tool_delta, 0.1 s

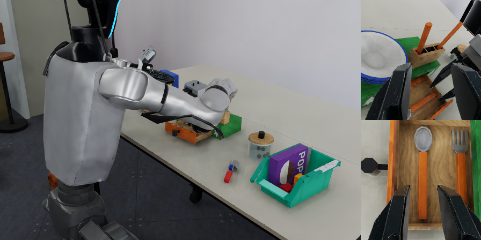R 42 470 1069, -44 77 46, 70 -3 71, 23. L -30 366 1150, 97 22 -5, 6 -47 -88, 33. Camera 526, 0 40 92, 100 0 0

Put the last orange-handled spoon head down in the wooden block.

R492500521500492501495 L500500500500500500499
